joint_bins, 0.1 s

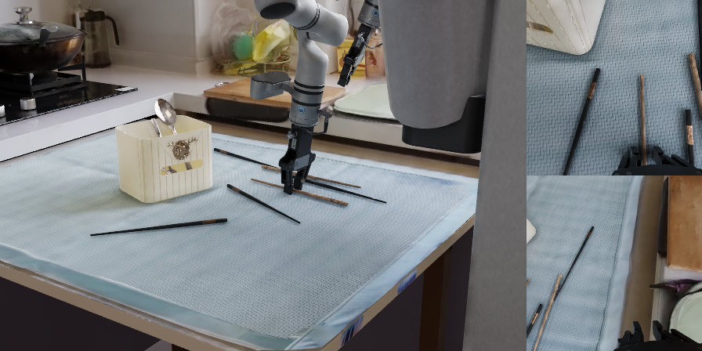R joints 36 37 -147 -113 -108 -38 222, 339 -326 172, 37 8 -93, 21 -98 -1, 19. L joints -78 -121 153 59 123 65 -261, 295 -29 13, 17 -2 -99, -11 -99 0, 24. Camera -435 1183 511, 52 -79 -32, -84 -55 -1

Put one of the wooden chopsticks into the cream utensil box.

128 128 128 128 128 128 128 80 127 129 128 130 128 129 127 99
